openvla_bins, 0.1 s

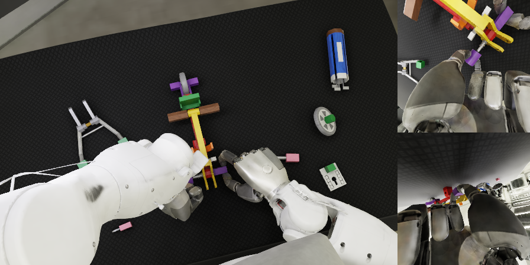R 59 88 906, -54 3 84, 14 99 6, 12, tips -39 -87 192, -38 -107 194, -20 -77 100, 0 -78 94, 18 -84 82. L -32 111 899, 37 -23 90, 5 97 23, 20, tips -42 83 192, -42 113 194, -22 77 101, -3 78 96, 16 84 85. Camera 940, 0 -26 -97

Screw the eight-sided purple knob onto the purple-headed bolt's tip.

127 128 128 128 128 128 0 128 128 128 128 128 128 128 128 128 128 128 128 128 128 128 127 129 128 129 127 127 0 128 128 128 128 128 128 128 128 128 128 128 128 128 128 128
